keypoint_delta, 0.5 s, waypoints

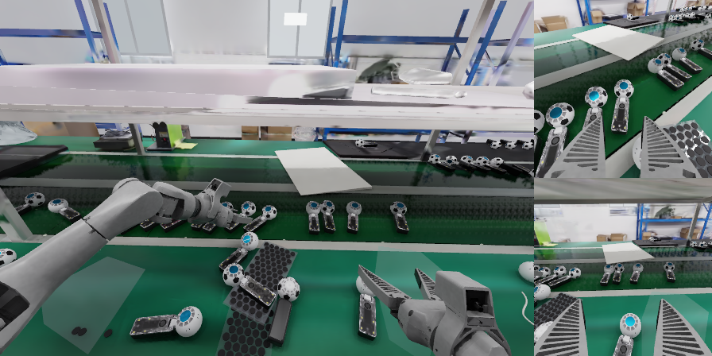R 289 427 326, 2 38 93, 100 2 -3, 119. L -83 512 623, 46 63 62, 80 0 -60, 64. Base. Camera 632, 1 49 87, 100 -2 0

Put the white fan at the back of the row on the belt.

R500500500 L484506439504500497497500503 B499500499
